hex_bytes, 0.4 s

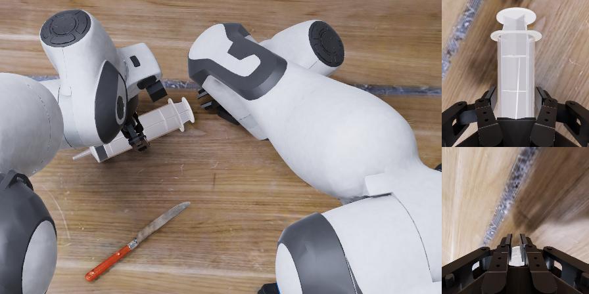R -22 1007 640, -51 82 25, 38 48 -79, 12. L -149 1017 578, 16 98 8, 45 0 -89, 52. Camera 1047, 0 88 47, 100 0 0

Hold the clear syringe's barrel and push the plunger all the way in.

85373866780480D8072E37F47FB719800800800001
